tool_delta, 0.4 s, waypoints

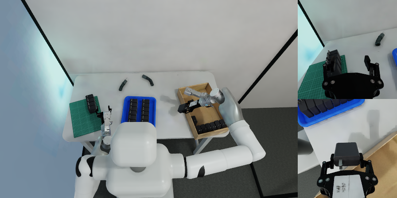R 248 1047 587, -57 80 17, 38 7 92, 56. L -312 1087 605, -24 2 97, 93 28 22, 69. Camera 1218, 0 85 53, 100 0 0

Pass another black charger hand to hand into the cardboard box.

R419516460497464458486 L451447503505475476500
